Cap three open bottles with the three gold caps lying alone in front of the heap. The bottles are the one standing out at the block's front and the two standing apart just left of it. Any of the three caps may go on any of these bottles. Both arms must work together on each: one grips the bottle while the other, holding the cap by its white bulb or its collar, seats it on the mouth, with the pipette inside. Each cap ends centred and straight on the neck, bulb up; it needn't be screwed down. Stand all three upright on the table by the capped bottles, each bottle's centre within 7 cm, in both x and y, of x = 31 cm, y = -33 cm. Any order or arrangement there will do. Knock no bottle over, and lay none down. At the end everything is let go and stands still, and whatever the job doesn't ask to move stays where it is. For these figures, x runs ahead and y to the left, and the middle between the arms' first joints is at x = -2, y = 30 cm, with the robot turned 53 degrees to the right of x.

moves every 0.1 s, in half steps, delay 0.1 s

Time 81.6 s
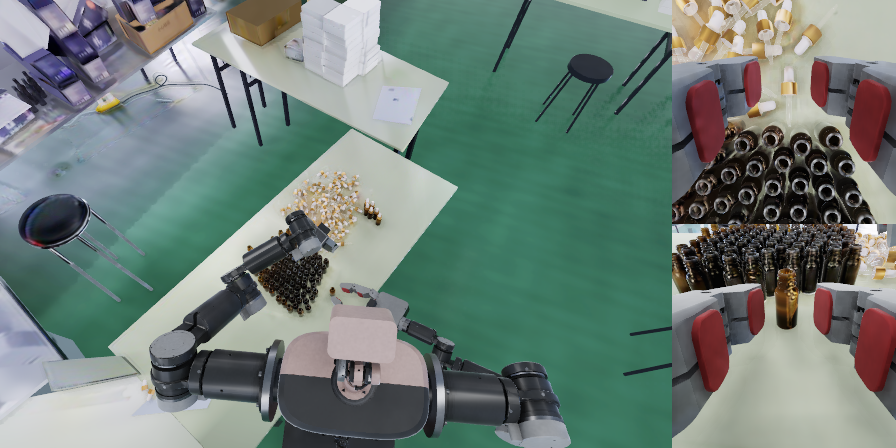C558 R506812364420531551554503584049e633773270 L496804415521593530571507430047e432730346

hold
L500500500500500500505
L500500500500500500505
hold
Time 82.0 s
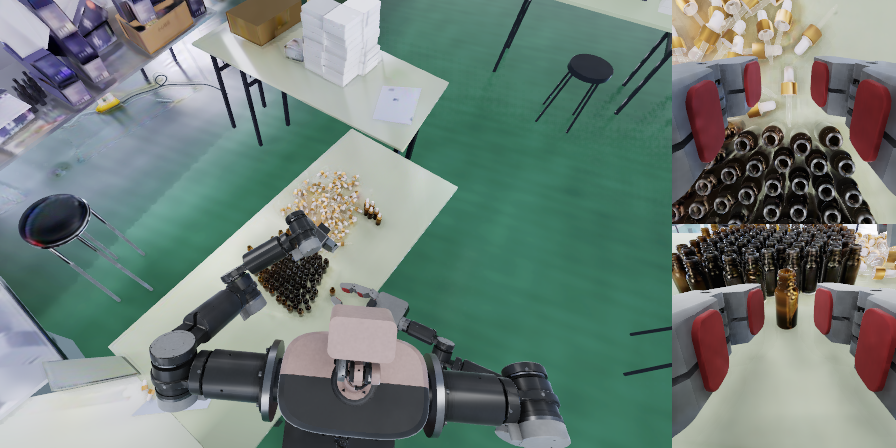C558 R506812364420531551554503584049e633773270 L496804415521593530571507430045e432730346

hold
L500500500500500500506
hold
hold
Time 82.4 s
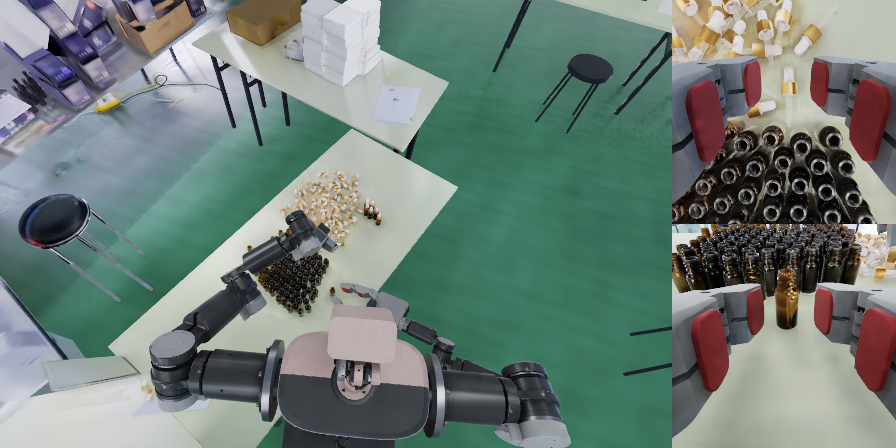C558 R506812364420531551554503584049e633773270 L496804415521593530571507430044e432730346

hold
L500500500500500500505
hold
hold
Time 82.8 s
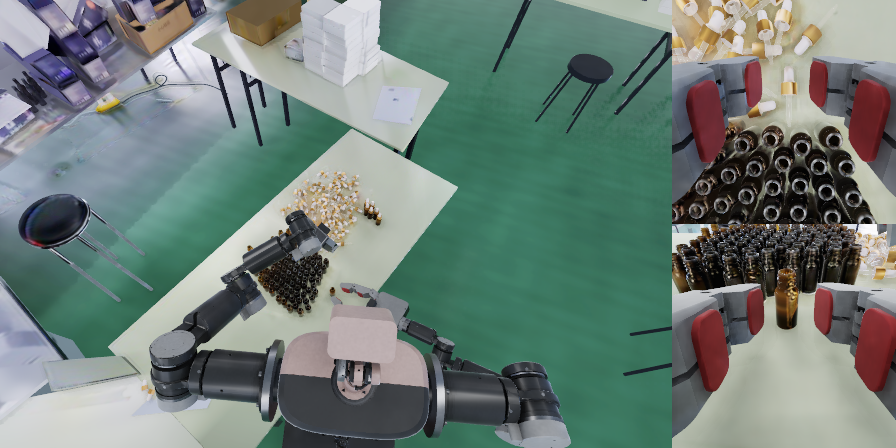C558 R506812364420531551554503584049e633773270 L496804415521593530571507430042e432730346

L500500500500500500505
L500500500500500500505
hold
hold
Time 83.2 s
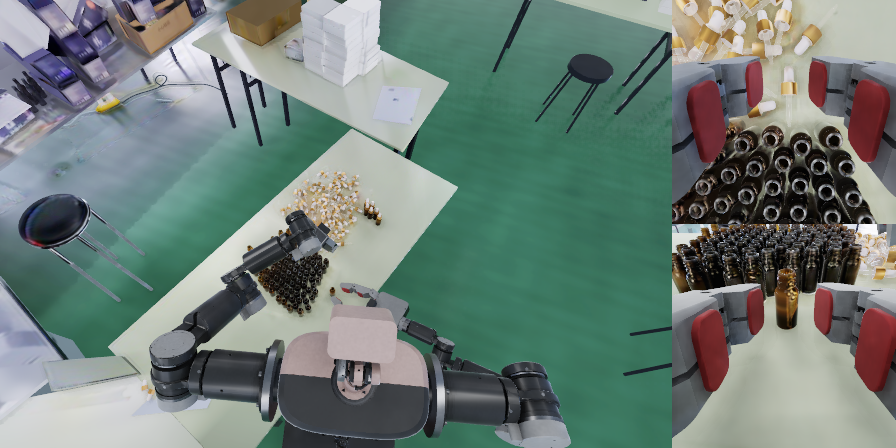C558 R506812364420531551554503584049e633773270 L496804415521593530571507430042e432730346

L500500500500500500506
hold
hold
hold
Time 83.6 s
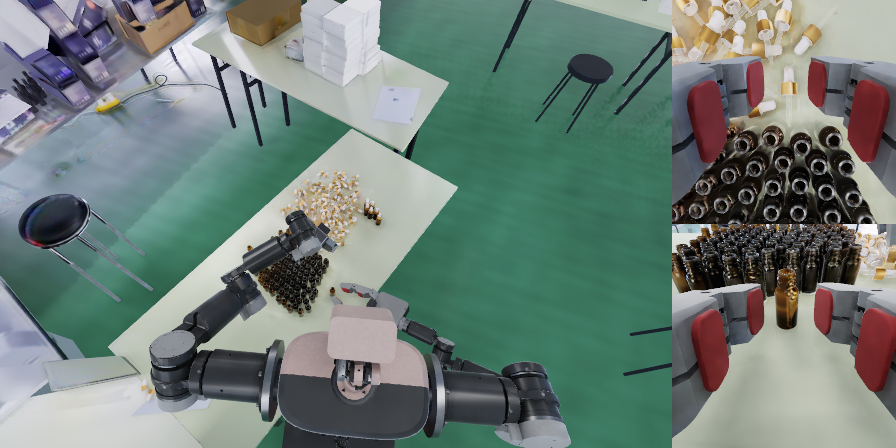C558 R506812364420531551554503584048e633773270 L496804415521593530571507430044e432730346

L500500500500500500505
hold
hold
L500500500500500500505
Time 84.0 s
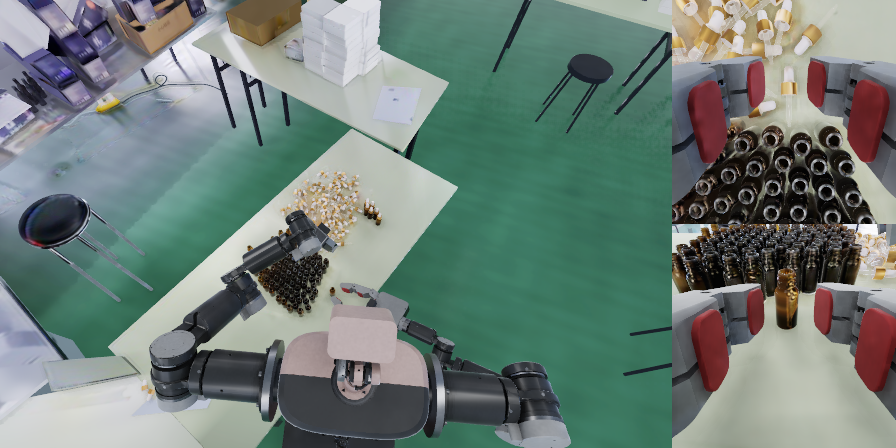C558 R506812364420531551554503584048e633773270 L496804415521593530571507430047e432730346

hold
R494510501 L502514502500500500484
R486518503 L506528503500500500487
R483516510 L506544503498498500508
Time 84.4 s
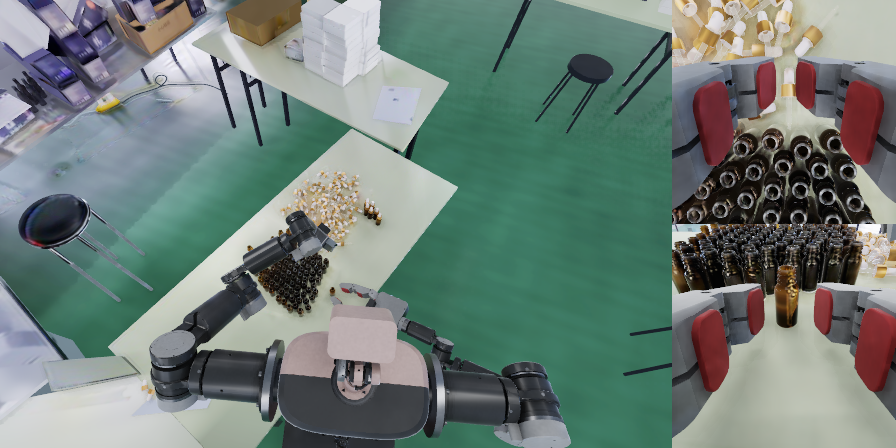C558 R505814364420531551554503584048e631774271 L497807416521593531571507430034e432731346

R479510512 L506554503
R485504509 L504546500
R492502505 L500534498500500500505
R496502502 L500522500500500500506
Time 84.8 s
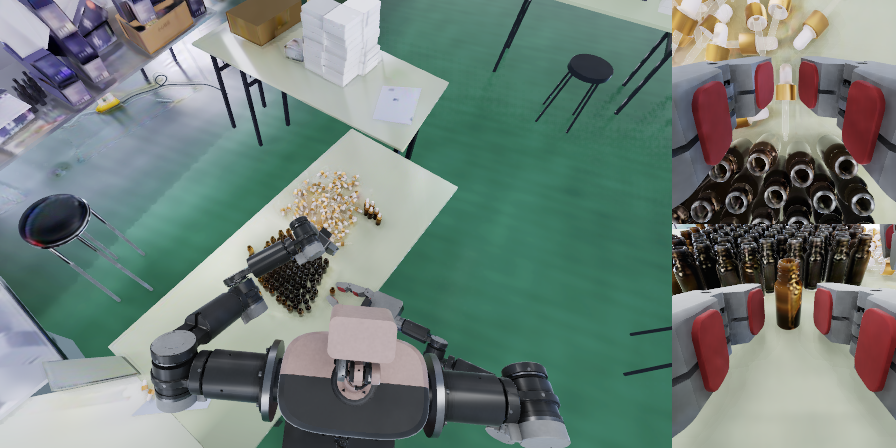C558 R502816366420531551554503584048e628775272 L498816416521593530572506430034e433734344

L500514500
L500506500
L500502498500500500505
L500500500500500500506
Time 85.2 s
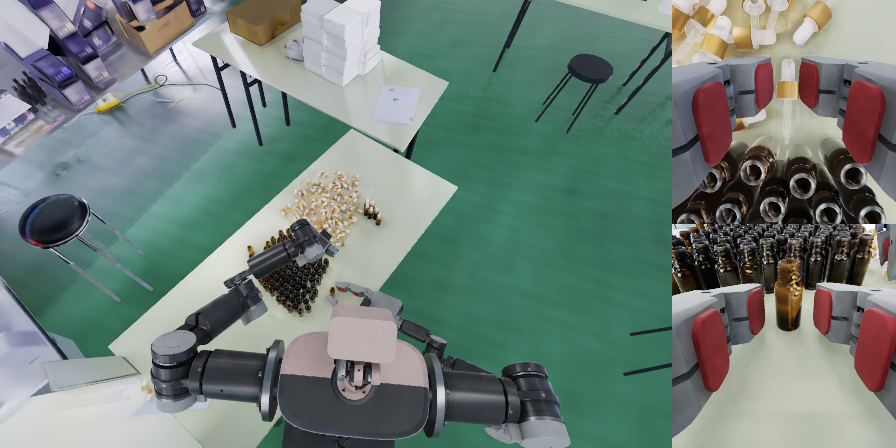C558 R502816367420531551554503584048e627775272 L498818416521593530572506431034e433735344

hold
hold
L500502500500500500507
hold
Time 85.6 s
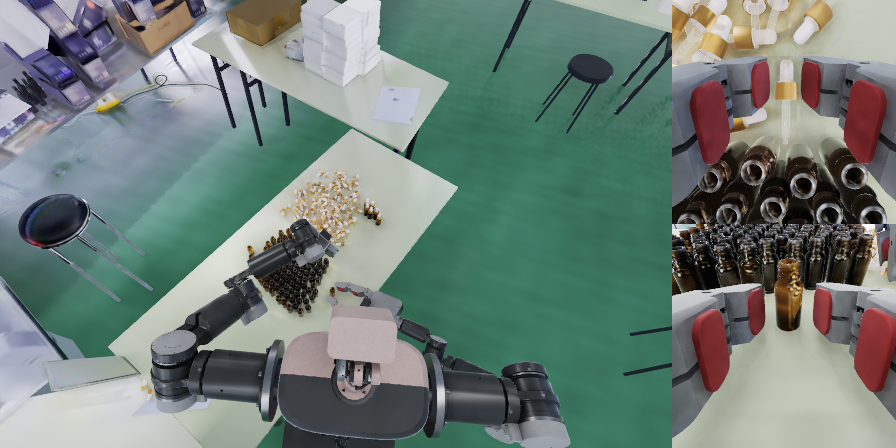C558 R502816367420531551554503584048e627775272 L498818416521593530572506431033e433735344

hold
hold
hold
hold
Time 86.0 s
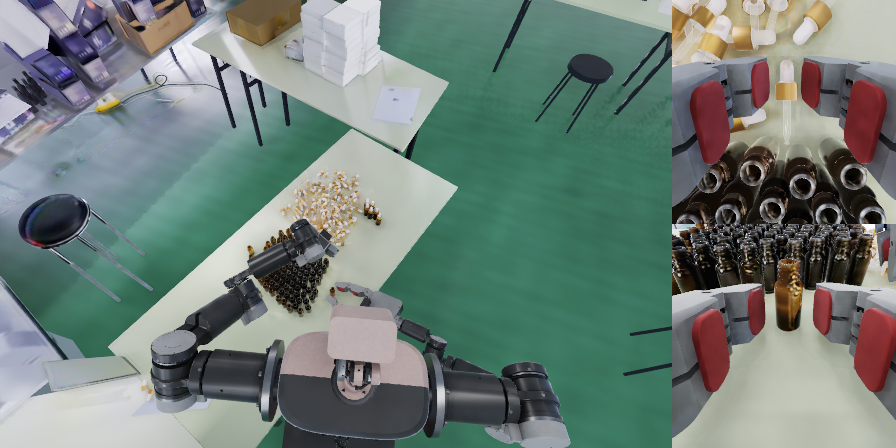C558 R502816367420531551554503584049e627775272 L498818416521593530572506431031e433735344

hold
hold
hold
hold
